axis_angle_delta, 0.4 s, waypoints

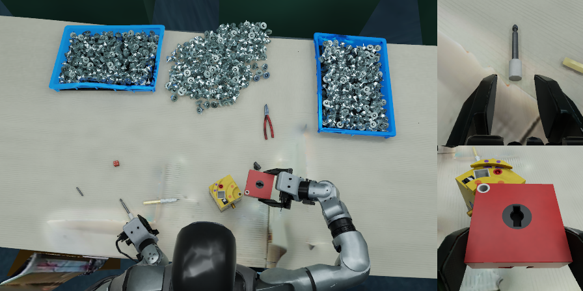R 268 -130 128, 14 86 -49, 99 -15 1, 72. L 157 244 18, 65 54 -53, 64 -77 -1, 33. Camera 42 -8 1158, 31 1 -95, 7 -100 1

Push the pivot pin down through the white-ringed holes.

right position: 0.0 0.0 0.0; gripper: 3.1
left position: 1.0 1.0 -0.8; rotation: 0.63 -0.10 0.77 0.5; gripper: 3.4
